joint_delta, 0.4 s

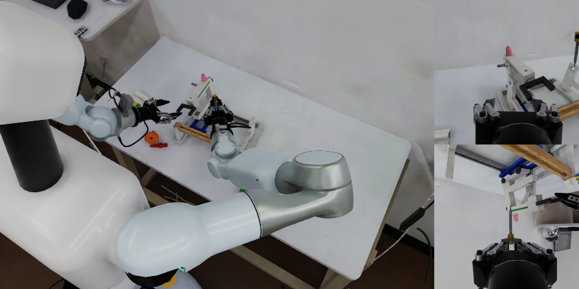R joints 24 52 -100 104 -101 -30 -33, 567 14 247, 77 61 -22, -63 78 -3, 12. L joints -4 -30 86 -106 -79 -18 -33, 536 173 132, 83 -29 -48, -31 -95 3, 75. Camera -99 -422 1183, 46 30 -84, 52 -85 -2

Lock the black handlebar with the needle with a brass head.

R405537583450419465464488 L502507504508495506488497
